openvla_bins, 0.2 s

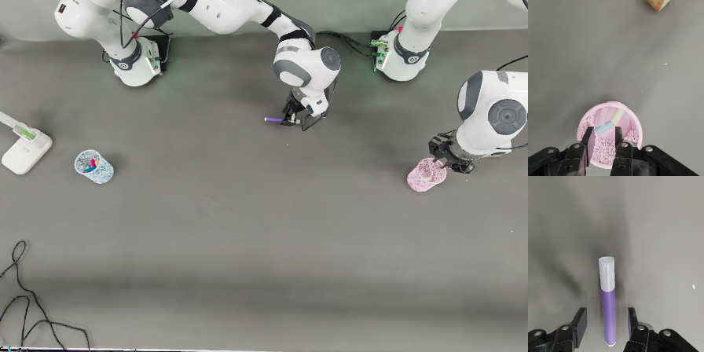R 75 -217 1167, -31 29 91, -11 94 -33, 45. L 537 -41 961, 16 21 96, 70 66 -26, 23. Camera 1057, -4 -34 -94

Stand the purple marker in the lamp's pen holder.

128 129 132 128 128 128 133 128 128 128 128 128 128 69
